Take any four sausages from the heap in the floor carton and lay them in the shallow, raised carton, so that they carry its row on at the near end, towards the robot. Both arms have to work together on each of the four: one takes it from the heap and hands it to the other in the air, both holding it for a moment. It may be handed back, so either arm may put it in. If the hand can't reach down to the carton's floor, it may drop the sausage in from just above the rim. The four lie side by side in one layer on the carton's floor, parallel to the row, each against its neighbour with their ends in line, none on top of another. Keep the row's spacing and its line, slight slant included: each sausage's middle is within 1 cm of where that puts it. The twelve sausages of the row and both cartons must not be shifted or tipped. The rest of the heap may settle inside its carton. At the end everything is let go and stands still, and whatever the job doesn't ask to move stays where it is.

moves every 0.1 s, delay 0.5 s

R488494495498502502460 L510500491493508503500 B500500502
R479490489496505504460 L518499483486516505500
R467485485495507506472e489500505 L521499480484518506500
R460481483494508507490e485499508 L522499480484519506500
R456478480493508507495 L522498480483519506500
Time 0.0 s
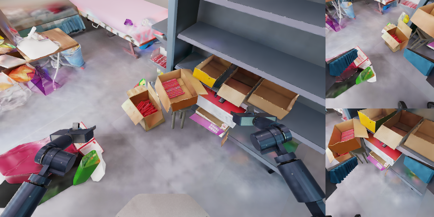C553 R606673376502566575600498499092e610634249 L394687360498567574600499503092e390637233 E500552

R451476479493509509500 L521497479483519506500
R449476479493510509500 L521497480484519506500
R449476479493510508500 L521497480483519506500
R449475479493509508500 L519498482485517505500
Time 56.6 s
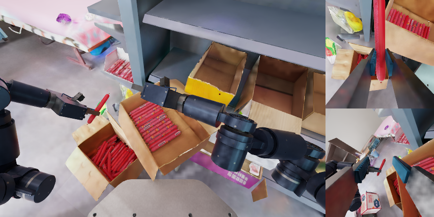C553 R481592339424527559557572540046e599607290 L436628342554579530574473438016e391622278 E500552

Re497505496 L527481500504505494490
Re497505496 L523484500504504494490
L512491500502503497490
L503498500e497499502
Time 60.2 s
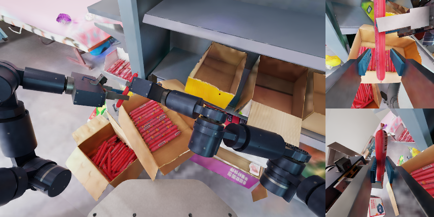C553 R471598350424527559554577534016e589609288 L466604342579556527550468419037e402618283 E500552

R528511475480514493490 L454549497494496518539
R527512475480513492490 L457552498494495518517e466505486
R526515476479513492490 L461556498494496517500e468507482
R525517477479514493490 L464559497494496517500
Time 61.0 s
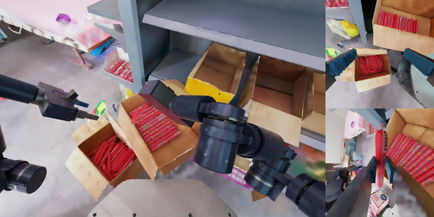C553 R488608336451566558569569479016e575605289 L429627338552582525566481427092e381620281 E500552

R518532484481512493490 L500561495497498508500
R517532486482512494490e503499503 L501556496497498507500
R514528489485510495490e507498506 L502547497498499506500
R513523493489507495490 L502541497498499505500
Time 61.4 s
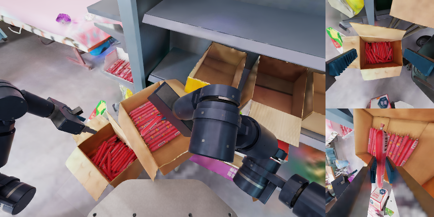C553 R499618327471586542568550446016e567602288 L419653337532593521572491432092e376625273 E500552

R506512496494504498490 L501533497498499504500
R501503499 L501527498499500503500
Re506495507 L501514499
Re506495507 L501504499
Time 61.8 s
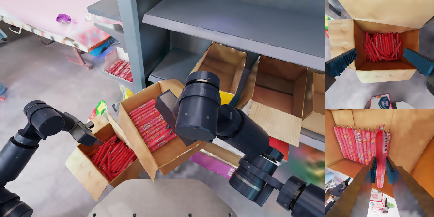C553 R506631321485597520560525424016e565602287 L419677336519597518575497434092e377630265 E500552

hold
hold
hold
hold
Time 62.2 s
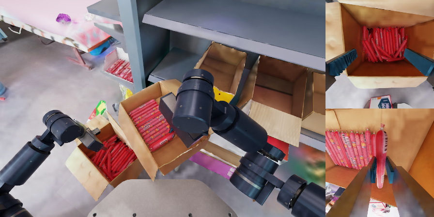C553 R508636319489598514556517419016e566602287 L419690335514598516576500435092e379632263 E500552

hold
hold
hold
hold
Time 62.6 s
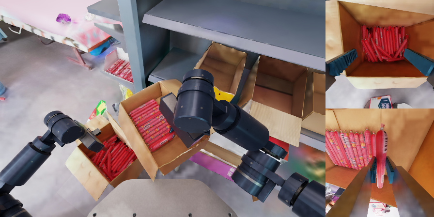C553 R509636320489598513556517419016e567601288 L419691335514598516576500435092e379632262 E500552

R502509499496501497490 L498514496498493507460
R503518498492501495490 L497527491496486513460
R504519499492501495490 L498534488495484516460
R503517499493502496490 L498537488495483517468
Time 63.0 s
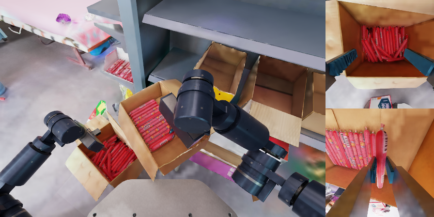C553 R508636319489599513556517419016e567601289 L419691335514598516576500435092e381632263 E500552

R502514499495502497490e501493505 L497540490496485515481
R501511499496501497490e502493505 L495542492496487513493
R501505500498500498514 L493539495497491509500
R500501500499500500510 L494533498499496505500
